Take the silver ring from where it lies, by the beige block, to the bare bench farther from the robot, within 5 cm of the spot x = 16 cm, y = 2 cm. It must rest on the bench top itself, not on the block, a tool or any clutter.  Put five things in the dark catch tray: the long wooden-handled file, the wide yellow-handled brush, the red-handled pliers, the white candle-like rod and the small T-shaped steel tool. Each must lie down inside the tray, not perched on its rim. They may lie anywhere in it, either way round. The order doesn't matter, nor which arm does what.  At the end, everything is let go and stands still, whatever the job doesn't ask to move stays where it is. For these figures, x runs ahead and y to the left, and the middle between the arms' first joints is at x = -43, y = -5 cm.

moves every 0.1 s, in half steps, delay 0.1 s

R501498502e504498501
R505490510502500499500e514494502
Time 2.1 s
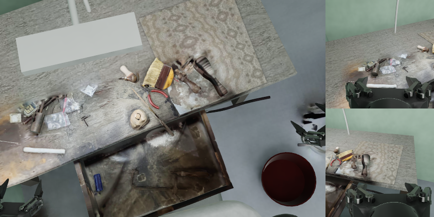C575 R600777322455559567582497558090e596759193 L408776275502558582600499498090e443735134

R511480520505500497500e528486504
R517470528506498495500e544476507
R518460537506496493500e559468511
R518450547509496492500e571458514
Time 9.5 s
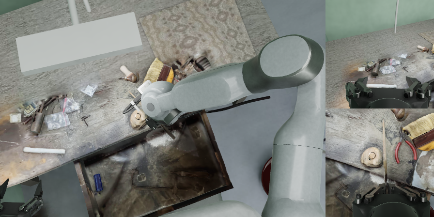C575 R498817319497600504572500570008e568681320 L408776275502558582600499498090e443735134

R501502432501484498493e481488501
R502502436500486500493e477488502
R500500437500484500493
R501500432501484498493
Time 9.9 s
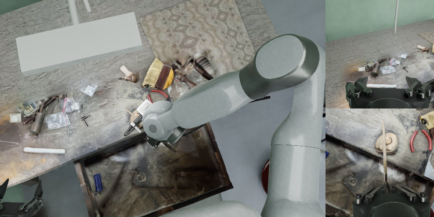C575 R498818307496600504565499576008e565680320 L408776275502558582600499498090e443735134

R500502437501486498493
R501508434498484499493
R502514428498482499493
R503514434498484499493
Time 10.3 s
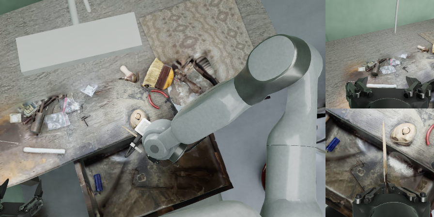C575 R498819294496600504556499583008e562682320 L408776275502558582600499498090e443735134

R501534448498482499493e486548504
R502556459500480500493e487566502
R502554463498484499493
R503558476499492498493
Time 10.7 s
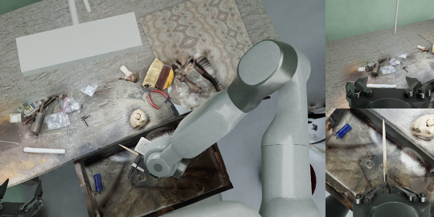C575 R498827286495600503545499589008e559691320 L408776275502558582600499498090e443735134

R500568487
R501564488e504570495
R501564488e512574493
R499562489
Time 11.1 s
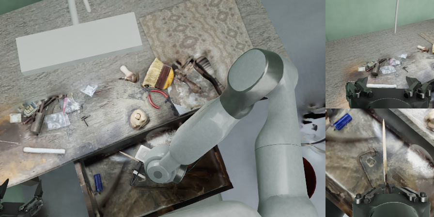C575 R498839285496600504544498590008e556701320 L408776275502558582600499498090e443735134

R501556490
R500540492
R500532494e513540491
R499530496e517540490
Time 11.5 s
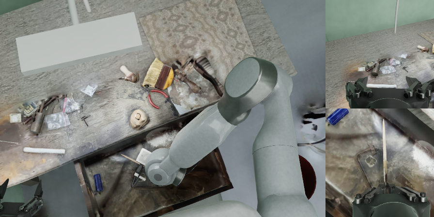C575 R498847284496600504544498590008e557710318 L408776275502558582600499498090e443735134

R499528496
R501522498
R499518498
R497514495
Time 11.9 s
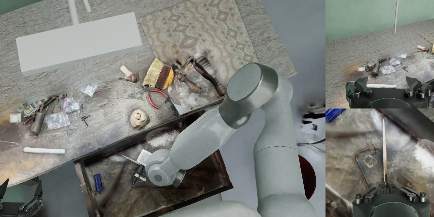C575 R499852284496600503545499590008e558715317 L408776275502558582600499498090e443735134

R497512495e510520495
R497512497e512520493
R501514498
R500512500
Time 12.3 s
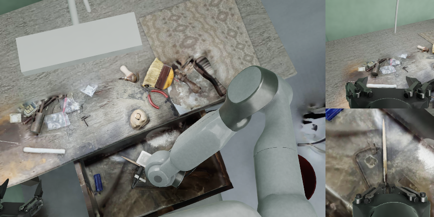C575 R498854283496600503544499590008e559717316 L408776275502558582600499498090e443735134

R499508498
R499504498500498500514
R499502498499498502513
R499502498500500500510e507506498
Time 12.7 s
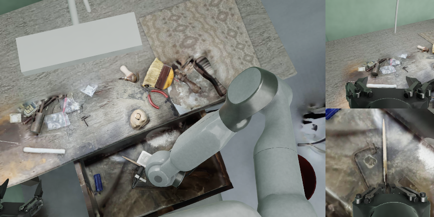C575 R498855283496600503544499590017e559718316 L408776275502558582600499498090e443735134

hold
hold
hold
hold
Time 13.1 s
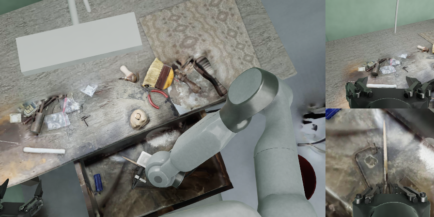C575 R498855283496600503544499590019e561717316 L408776275502558582600499498090e443735134

R501458504
R501416511
R493404538501502504540
R495416559503504505540
R500424571505506506540
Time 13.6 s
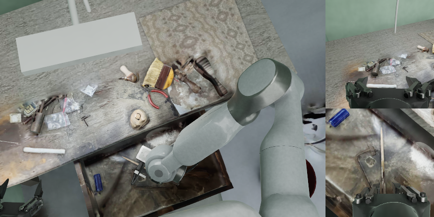C575 R499839288496600503545499589049e565707318 L408776275502558582600499498090e443735134

R499424568505506506526e524414509
R499424568503506505515e519408506
R500424573505504504506
R503440574505506504500
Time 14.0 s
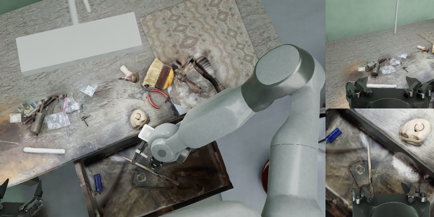C575 R499825301493600504548500588075e571692320 L408776275502558582600499498090e443735134

R500452571503506503500
R501466561503506503500e497440497
R497478566505506504500e486442498
R505486576
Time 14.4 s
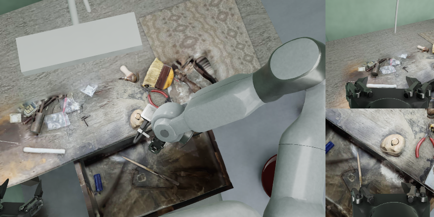C575 R499818312490599506552500585075e574683319 L408776275502558582600499498090e443735134

R501490567504502501500
R501494567503504503500
R504498572501504502500e480466498
R505498568503506503500e469458499
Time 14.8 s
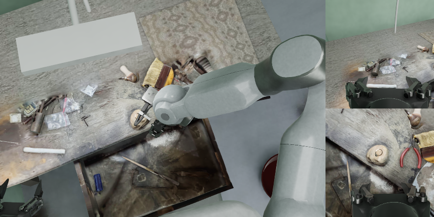C575 R499818325488599506554501584075e573678319 L408776275502558582600499498090e443735134

R504496572506504500500
R502500563
R501500561504502501500
R501502538e471478498
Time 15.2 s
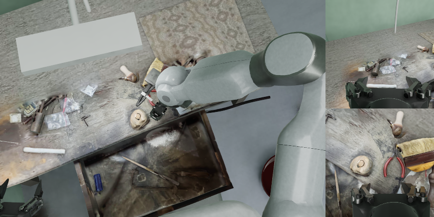C575 R499817338488599509555499583075e568674318 L408776275502558582600499498090e443735134

R501514519500502500500e462482501
R498518520502500499500
R497520516
R500522508500502500500
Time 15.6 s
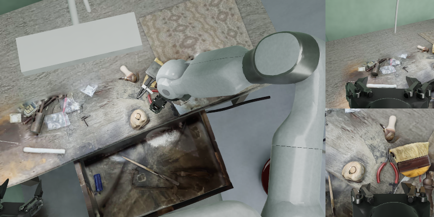C575 R499820342487599510556499583075e564674319 L408776275502558582600499498090e443735134

R498518506e479502502
R496514505e477498502
R498510506
R498508508502500501500
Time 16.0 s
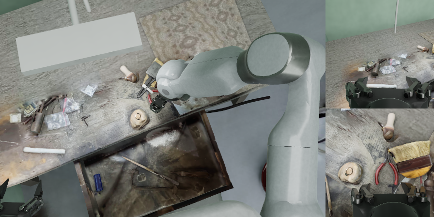C575 R499823343487599510557499582075e562675319 L408776275502558582600499498090e443735134

R499510504
R499512504
R497510503
R498506499
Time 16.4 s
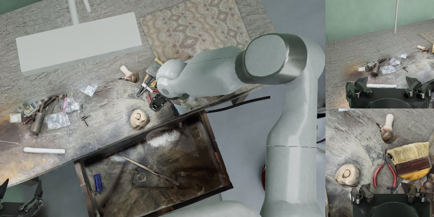C575 R499825344487599510558499582075e561676319 L408776275502558582600499498090e443735134

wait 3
R498504499
R498508499
R498510499
R501508498
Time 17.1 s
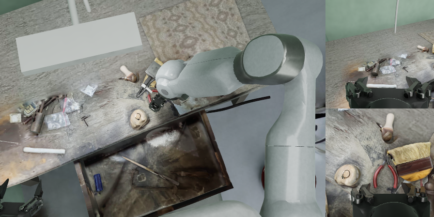C575 R498826344487599510557499582075e560677320 L408776275502558582600499498090e443735134

R500508500
R500510500
R498510499
R498508499
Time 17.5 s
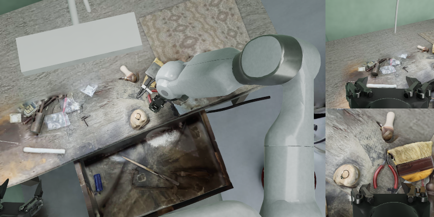C575 R498828344487599510557499582075e560679320 L408776275502558582600499498090e443735134

R498508501
R498508501
R498510499
R500508500
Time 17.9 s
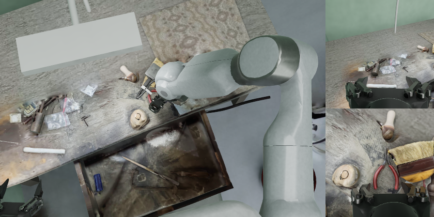C575 R498829344487599510557499582075e559680320 L408776275502558582600499498090e443735134

R500506500
R499506502
R500508500
R500508500
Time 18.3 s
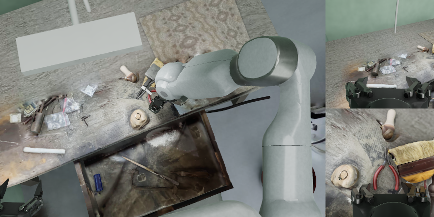C575 R498830344487599510557499582075e559681320 L408776275502558582600499498090e443735134

R500508500
R500510500
R500500500
R500500500
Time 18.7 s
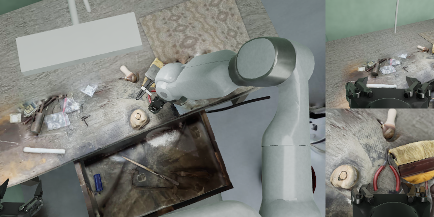C575 R497831344487599510557499582075e558682320 L408776275502558582600499498090e443735134

hold
hold
R500500500500500500460
R500500500500500500460
R502500499500500500460
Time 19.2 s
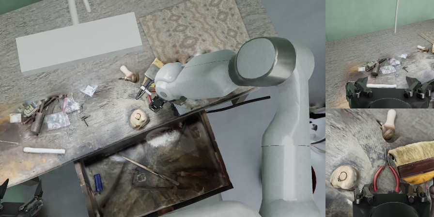C575 R497831344487599511557499582063e558682320 L408776275502558582600499498090e443735134

R502500499500500500460
R503500497500500500460
R502500499500500500460
R498498491
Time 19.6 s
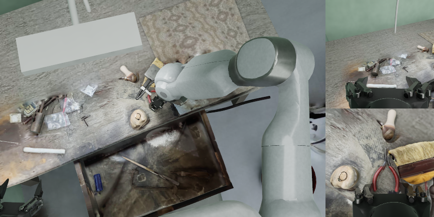C575 R497831344487599511557499582063e558681320 L408776275502558582600499498090e443735134

R496494484
R494486479
R490476485
R491436495
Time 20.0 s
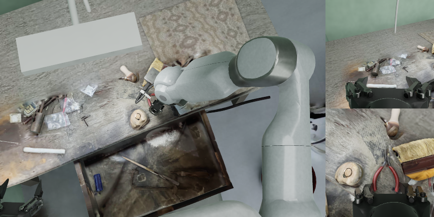C575 R497829341487599510557499582063e559678320 L408776275502558582600499498090e443735134

R496402501
R493428510
R495470511
R502496501
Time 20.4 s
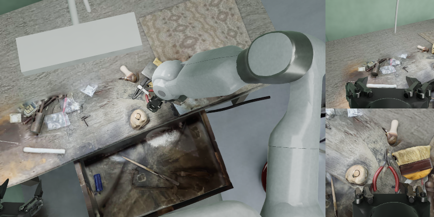C575 R496817341487599511557499582063e562671318 L408776275502558582600499498090e443735134

R502496501
R501496502
R501496504
R499498502
hold
R500500471500498500490
R498500441500496500490
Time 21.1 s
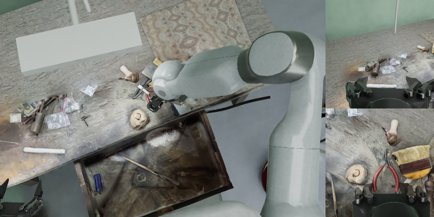C575 R497817339487599511557498582063e562671318 L408776275502558582600499498090e443735134

R498502435498494501490
R498500435498494501490
R499500433500494500490
R498502435498494501490
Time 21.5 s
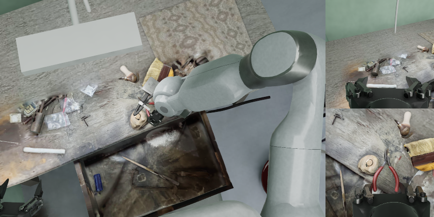C575 R497817326486599510554499584063e562670318 L408776275502558582600499498090e443735134

R496502434498494501490
R497502430500494500490
R499502433500494500490
R497506430498492501490e507524504
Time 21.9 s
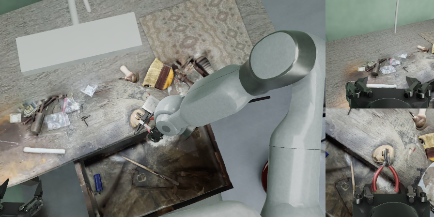C575 R497817314486598510551499586063e562671318 L408776275502558582600499498090e443735134

R499512425498492501490e507534506
R499514431498494501490
R499536446498492499490
R497556460498492499490
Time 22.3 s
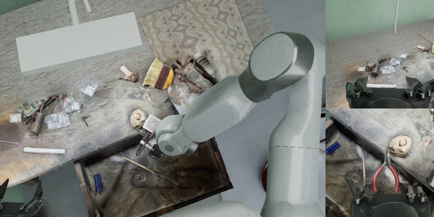C575 R496820303484598509547499588063e562676319 L408776275502558582600499498090e443735134

R502554465498494499490e495560509
R503560482e502568507
R499570489
R502564494
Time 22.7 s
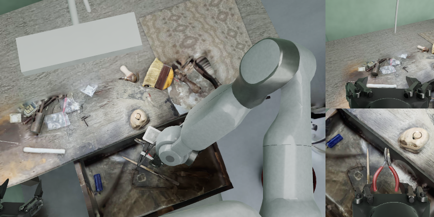C575 R496832300484598509545499590063e560687320 L408776275502558582600499498090e443735134

R503564490
R500562494e501564498
R500558492e507562496
R500540492
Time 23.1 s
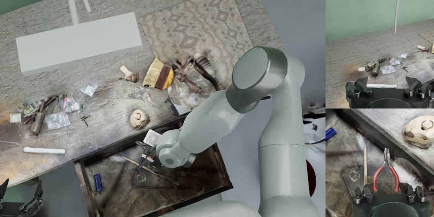C575 R496844300484598509544499590063e559697320 L408776275502558582600499498090e443735134

R502532494
R499530496
R497528495e508534494
R498524493e512532495
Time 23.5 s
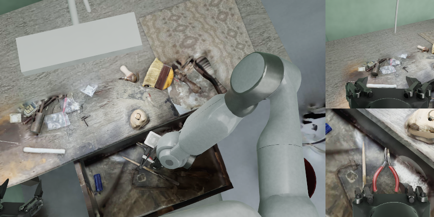C575 R496849300484598509544499590063e559703320 L408776275502558582600499498090e443735134

R500520494
R501516496
R499512498
R499512498
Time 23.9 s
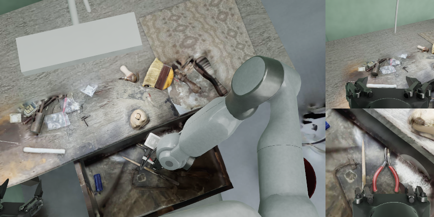C575 R497852300485598509545499589063e560707319 L408776275502558582600499498090e443735134

R497512495e512520495
R498514493e514524494
R500510494
R501506498498500499514
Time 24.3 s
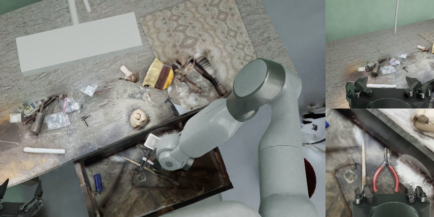C575 R496854299484598508544500590063e562710318 L408776275502558582600499498090e443735134

R500502500498498499513
R498502499500500500511
Re507506498
hold
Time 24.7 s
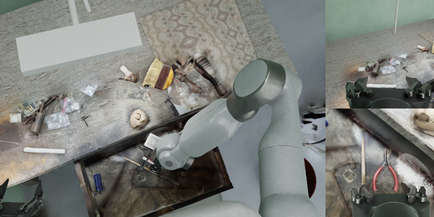C575 R496854299484598508544499590074e562710318 L408776275502558582600499498090e443735134

R501502496
hold
hold
R502458501
R501414504
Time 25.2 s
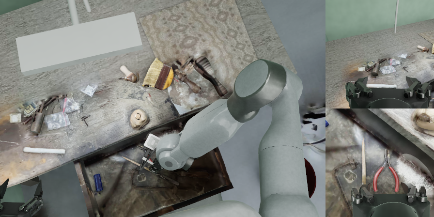C575 R497852298485599507544500590074e564707319 L408776275502558582600499498090e443735134

R494394519501500504515
R495400530503498505515
R501406534505500506510
R496406534505500506500
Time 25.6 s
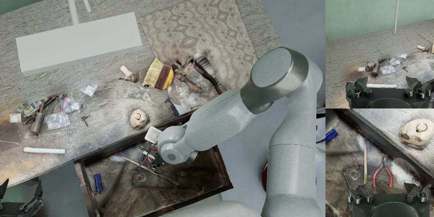C575 R497833302483598508543500590089e571695319 L408776275502558582600499498090e443735134

R501416548
R500424565503500505500
R502450578504500507500
R505472583505500506500e512454493
